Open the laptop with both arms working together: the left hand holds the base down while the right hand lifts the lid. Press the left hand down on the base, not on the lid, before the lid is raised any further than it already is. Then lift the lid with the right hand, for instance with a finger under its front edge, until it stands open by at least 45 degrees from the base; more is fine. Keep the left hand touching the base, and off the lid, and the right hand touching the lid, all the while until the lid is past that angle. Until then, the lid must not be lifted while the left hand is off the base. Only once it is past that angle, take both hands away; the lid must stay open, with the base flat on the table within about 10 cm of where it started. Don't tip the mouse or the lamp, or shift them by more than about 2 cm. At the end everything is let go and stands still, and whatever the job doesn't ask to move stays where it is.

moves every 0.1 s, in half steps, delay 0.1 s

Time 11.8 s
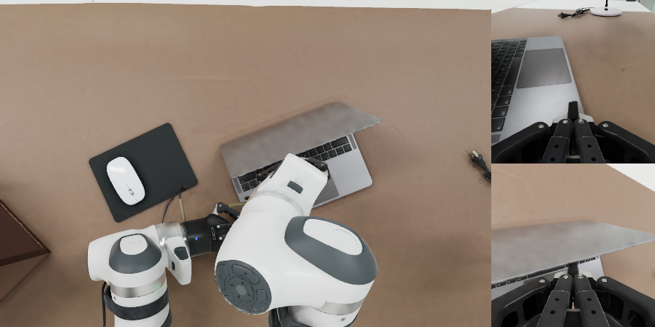C584 R528675272531580551590457512000e599588169 L511715239592534518520500402000e425593168

R488500498 L494530496498502508500
R494500498 L494532496498502508500
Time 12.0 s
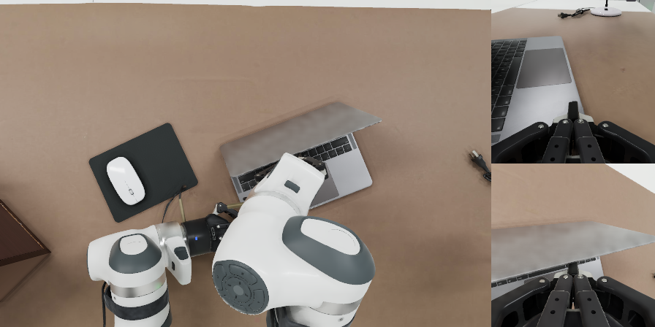C584 R527675272531580551589457513000e599588170 L511715239592534518520500402000e425593168

L494532496498502508500
L494530496498502508500
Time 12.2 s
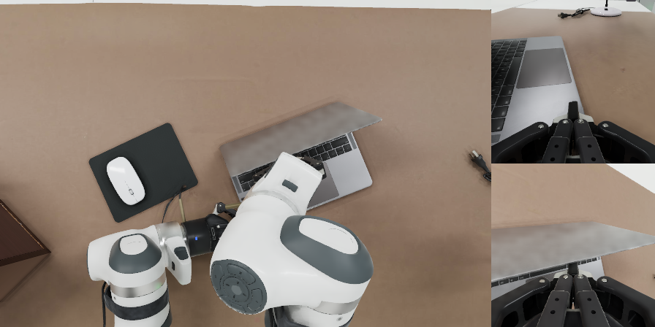C584 R527675272531581550589457514000e599588170 L511715239592534518520500402000e425593168

L494530496498502508500
L494532496498502508500
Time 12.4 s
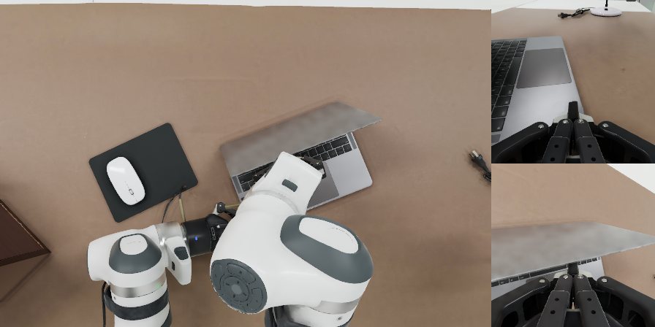C584 R527675272531581550589457514000e599589170 L511715239592534518520500402000e425593168

L494532496498502508500
L494532496498502508500
L494530496498502508500
L494532496498502508500
L494530496498502508500
L494532496498502508500
L494532496498502508500
L494530496498502508500
L494530496498502508500
L494532496498502508500
L494532496498502508500
L494532496498502508500
L494530496498502508500
R505494478500500500540 L492508496498502508540
R509488458500500500540 L490484494498502508540
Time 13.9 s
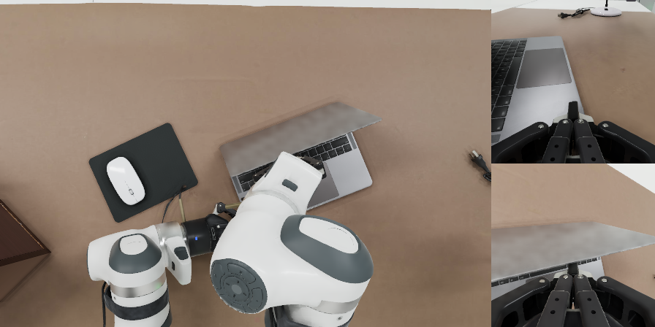C584 R527675271531581550590458514001e600588170 L511715239592534519520500402001e425593168

R514468440500500498540 L474448491498502508540
R525466445506500494540 L476448487496502506540
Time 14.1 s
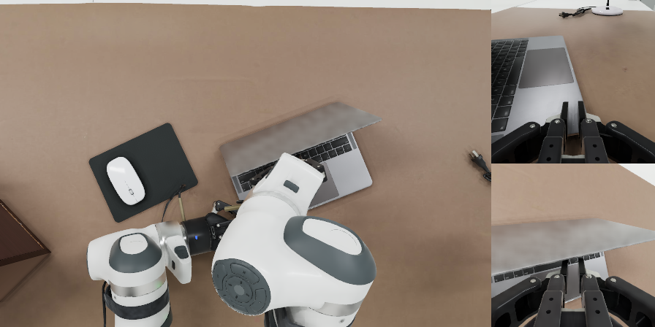C584 R525674269528584547591461515021e599588168 L510715240592535519520501402019e425593167

R540450439512500488540e370478263 L463414479496504504540
R554436437516502484540 L441394471496504502540
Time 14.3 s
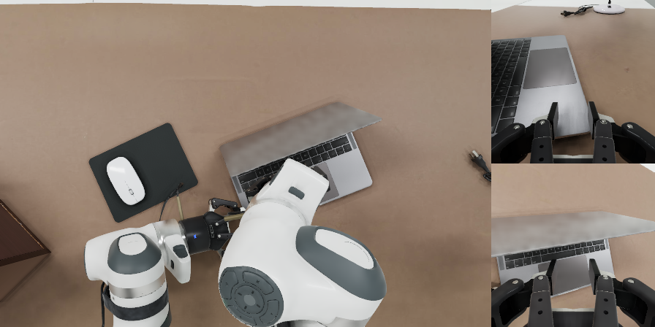C584 R525672263524587543592465518054e594585156 L509712240591537519520501402048e422591165

R564412436520502484534 L417380466498504500540
R559400447524502485520 L409388464498502500528
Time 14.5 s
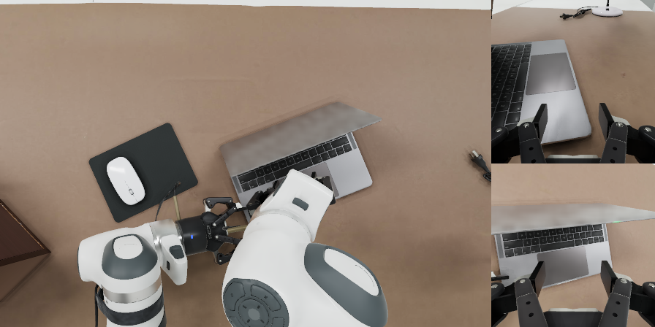C584 R528669258527586543591462518080e588584143 L506706240591538518519501402072e418588161

R547408455520502490507 L411406462498500500516
R535444469514500494500 L435436464498502500505
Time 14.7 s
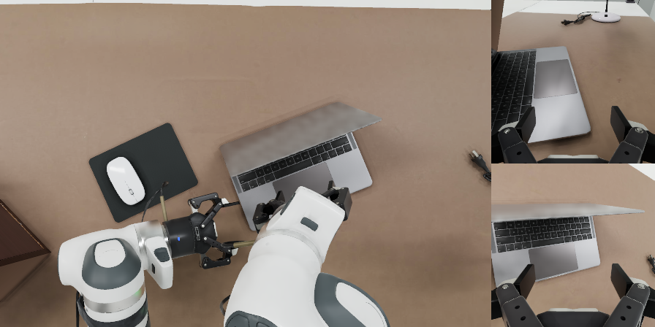C584 R530661255529583548590459516087e584585132 L500699239591537519520501402088e413586155

R530476481508500496500 L457460467
R524496487 L473476475
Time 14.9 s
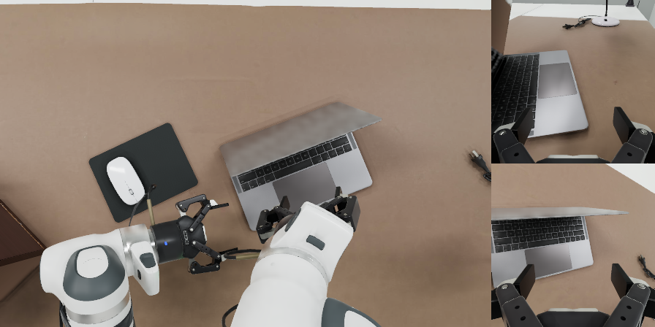C584 R531657254530581550590458515087e583585127 L497696238591536519520501402088e409585152

R520502492 L482484480
R514500492 L484484484
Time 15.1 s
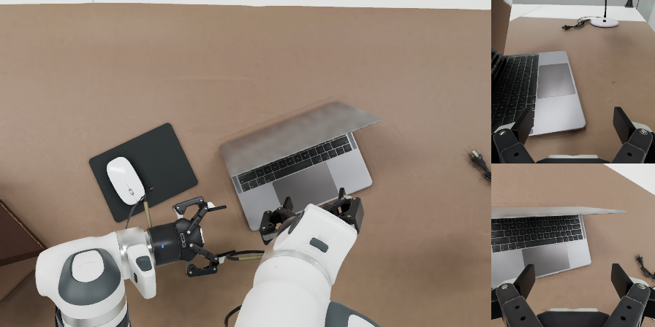C584 R532658254531581549590458514087e583585126 L497696237591536519520501402088e409585151

R512498492 L484484484
R508496492 L486482486
